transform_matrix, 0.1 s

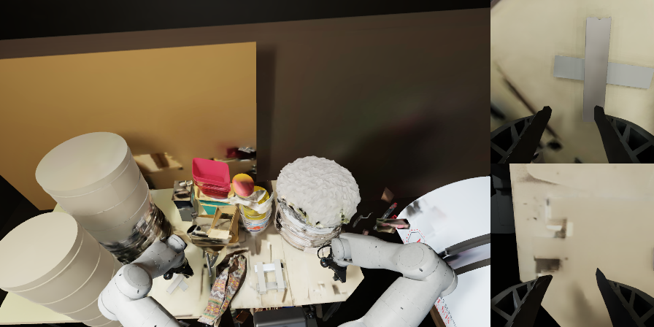R 340 -330 99, 0 0 -100, 100 -1 0, 50. L 407 357 94, 1 -1 -100, 62 78 0, 48. Camera -63 68 1275, 70 -4 -71, -9 -100 -3
right matrix: 0.007 1.000 -0.004 0.340 1.000 -0.007 0.003 -0.330 0.003 -0.004 -1.000 0.099; gripper: 0.050
left matrix: -0.784 0.620 0.008 0.407 0.620 0.784 -0.008 0.357 -0.011 -0.002 -1.000 0.094; gripper: 0.048

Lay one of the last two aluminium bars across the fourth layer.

right matrix: 0.008 1.000 -0.004 0.340 1.000 -0.008 0.003 -0.329 0.003 -0.004 -1.000 0.099
left matrix: -0.772 0.635 0.008 0.407 0.635 0.772 0.000 0.391 -0.006 0.005 -1.000 0.083
